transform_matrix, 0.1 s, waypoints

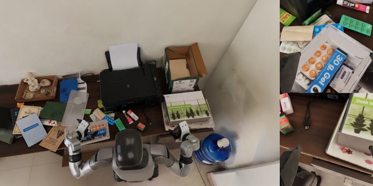R 168 -271 171, 73 33 -60, 37 -93 -6, 81. L 204 250 152, 58 -51 -63, -68 -74 -2, 81. Camera -158 -34 1131, 52 -3 -85, -6 -100 0
right matrix: 0.573 0.373 0.730 0.168 0.178 -0.926 0.333 -0.271 0.800 -0.061 -0.597 0.171; gripper: 0.081
left matrix: 0.457 -0.677 0.577 0.204 -0.441 -0.735 -0.515 0.250 0.773 -0.019 -0.635 0.152; gripper: 0.081

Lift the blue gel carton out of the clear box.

left matrix: 0.320 -0.891 0.324 0.223 -0.672 -0.454 -0.586 0.240 0.668 -0.030 -0.743 0.118
